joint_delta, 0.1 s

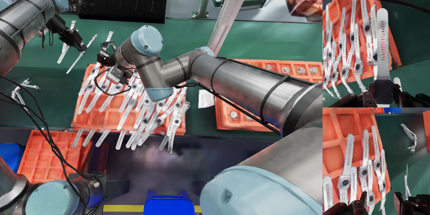R joints 117 -74 109 -159 -65 56, 466 214 199, 25 60 -76, 27 71 65, 50. L joints 97 -54 73 -92 -119 33, 637 385 129, -21 -51 -84, 31 78 -55, 35. Camera 72 -6 755, 39 1 -92, 2 -100 0

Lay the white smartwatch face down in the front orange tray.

R491518517408534522501 L518515470583443555465
